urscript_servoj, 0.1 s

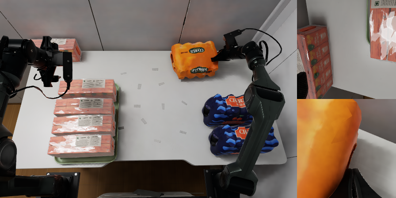R joints -16 143 -116 30 44 -56, 593 -377 68, 53 26 -81, 42 -91 -2, 0. L joints 0 92 -82 1 58 89, 401 310 260, 42 1 -91, -91 0 -42, 82. Camera 2 -2 862, 40 -3 -92, -1 -100 2
servoj([-0.2706, 2.4927, -2.0271, 0.5254, 0.7707, -0.9837]) # right
rq_move(255) # right
servoj([0.0068, 1.6041, -1.4319, 0.0183, 1.0209, 1.5614]) # left
rq_move(45) # left

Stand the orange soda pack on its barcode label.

servoj([-0.2132, 2.4918, -2.0225, 0.5348, 0.8038, -0.9800]) # right
rq_move(42) # left
